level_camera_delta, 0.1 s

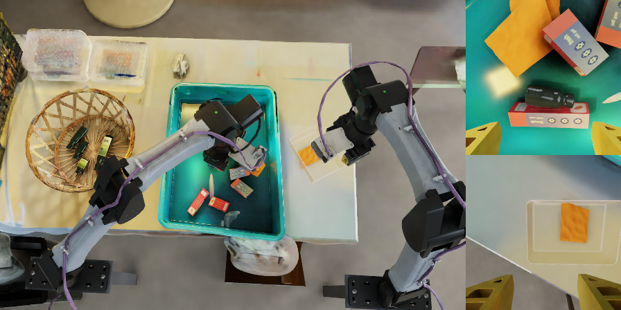R 258 962 318, -19 97 -12, -48 1 87, 43. L -16 1045 342, 6 100 6, -48 8 -87, 62. Camera 1116, 0 95 30, 100 0 0

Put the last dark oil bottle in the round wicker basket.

R500500500500500500499 L501505499500500502499
